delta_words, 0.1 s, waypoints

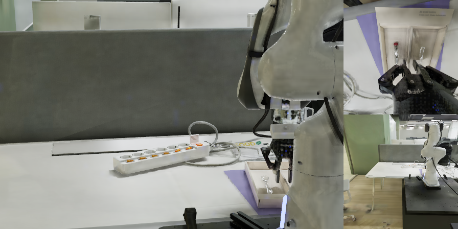R 317 550 1438, 0 100 1, -100 0 1, 30. Camera 582, 0 25 97, 100 0 0

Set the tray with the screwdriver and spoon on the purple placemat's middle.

R up 79 near 4 tipnear 1 close 1
